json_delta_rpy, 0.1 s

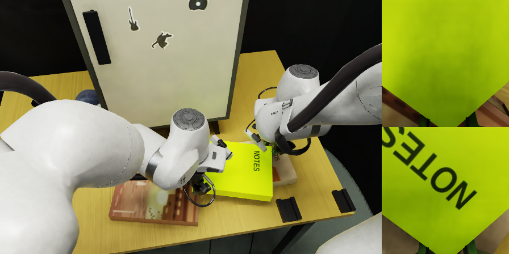R 395 -284 90, -2 4 -100, 88 47 0, 32. L 303 -12 94, 1 -3 -100, -89 -46 0, 33. Camera -99 61 954, 58 -10 -81, -16 -99 0

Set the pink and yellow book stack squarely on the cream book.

{"right": {"position": {"x": 10.6, "y": -10.1, "z": -1.3}, "rotation": {"roll": 0.0, "pitch": 0.0, "yaw": 2.4}, "grip": 0.35}, "left": {"position": {"x": 0.1, "y": -14.1, "z": -0.8}, "rotation": {"roll": -0.1, "pitch": 0.1, "yaw": 2.5}, "grip": 0.37}}
